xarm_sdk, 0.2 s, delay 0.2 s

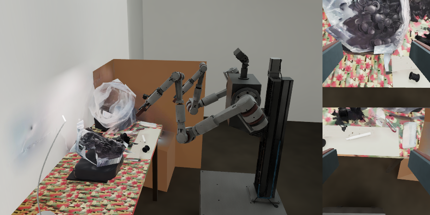R 503 -185 292, 65 0 -76, 1 -100 1, 78. L 677 260 353, 69 -1 -73, -1 -100 0, 78. Base. Head 0 46. Camera 351 1783 955, 12 -93 -34, -99 -12 0
right.set_servo_cartesian([502.7, -185.2, 292.0, 179.6, -40.4, 0.9])
right.set_gripper_position(850)
left.set_servo_cartesian([676.6, 259.8, 353.4, 179.8, -43.3, -0.3])
left.set_gripper_position(848)
base.move(0.0, 0.0, 0.0)
head.move(0.0, 45.7)

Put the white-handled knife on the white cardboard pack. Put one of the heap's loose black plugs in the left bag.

right.set_servo_cartesian([502.7, -185.3, 291.8, 179.6, -40.3, 1.0])
left.set_servo_cartesian([676.6, 259.6, 353.2, 179.8, -43.3, -0.3])
base.move(19.6, -3.4, 0.0)
